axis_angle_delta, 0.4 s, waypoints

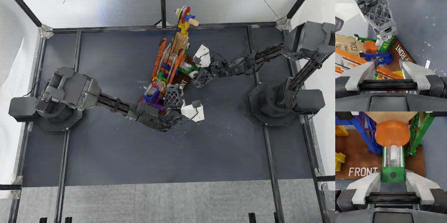R 161 -125 43, 37 61 -70, 85 -53 0, 42. L 32 -58 116, 79 -31 -52, -59 -17 -79, 48. Camera -319 -13 968, 30 1 -95, -2 -100 -1

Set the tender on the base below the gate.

right position: 0.1 0.2 0.1; rotation: -0.06 -0.61 0.79 0.3; gripper: 0.0
left gripper: 4.7
